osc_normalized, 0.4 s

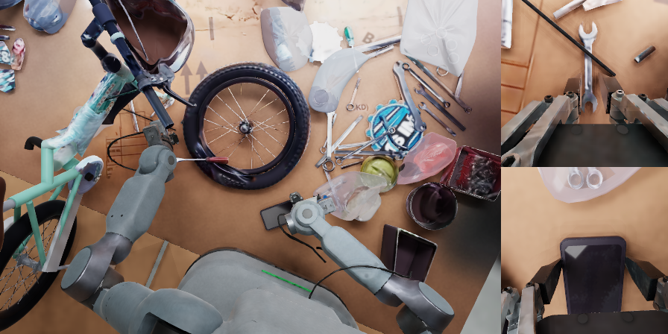R 247 22 9, 3 -3 -100, -73 -69 0, 77. L 314 553 12, 32 27 -91, 65 -76 0, 20. Camera 265 207 1304, 4 2 -100, 38 -92 0

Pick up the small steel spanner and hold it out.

[0.000, 0.000, 0.000, 0.000, 0.000, 0.000, 0.30, 0.011, 0.004, 0.007, 0.006, -0.017, 0.002, 1.00]
